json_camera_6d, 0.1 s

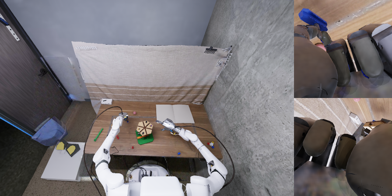R 134 284 1241, -59 25 76, 43 90 4, 92, tips -25 -114 238, -28 -219 239, 4 -138 136, 28 -137 128, 36 -151 114. L -233 252 1408, 5 67 74, -29 -70 65, 5, tips -48 160 216, -47 171 216, -24 140 124, -1 144 121, 16 150 113. Camera 1317, 1 -67 -74
{"right": {"position": [0.134, 0.284, 1.241], "rotation": [0.680, -0.351, 0.643, 0.432, 0.901, 0.035], "gripper": 0.092, "thumb": [-0.025, -0.114, 0.238], "index": [-0.028, -0.219, 0.239], "middle": [0.004, -0.138, 0.136], "ring": [0.028, -0.137, 0.128], "little": [0.036, -0.151, 0.114]}, "left": {"position": [-0.233, 0.252, 1.408], "rotation": [-0.957, 0.244, -0.158, -0.287, -0.702, 0.652], "gripper": 0.005, "thumb": [-0.048, 0.160, 0.216], "index": [-0.047, 0.171, 0.216], "middle": [-0.024, 0.140, 0.124], "ring": [-0.001, 0.144, 0.121], "little": [0.016, 0.150, 0.113]}}

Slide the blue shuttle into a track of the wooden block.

{"right": {"position": [0.134, 0.284, 1.241], "rotation": [0.680, -0.352, 0.643, 0.433, 0.901, 0.036], "gripper": 0.094, "thumb": [-0.025, -0.115, 0.238], "index": [-0.028, -0.219, 0.239], "middle": [0.004, -0.138, 0.136], "ring": [0.028, -0.137, 0.128], "little": [0.036, -0.151, 0.114]}, "left": {"position": [-0.198, 0.237, 1.409], "rotation": [-0.976, 0.194, -0.096, -0.207, -0.716, 0.666], "gripper": 0.000, "thumb": [-0.048, 0.160, 0.216], "index": [-0.047, 0.171, 0.216], "middle": [-0.024, 0.140, 0.124], "ring": [-0.001, 0.144, 0.121], "little": [0.016, 0.150, 0.113]}}
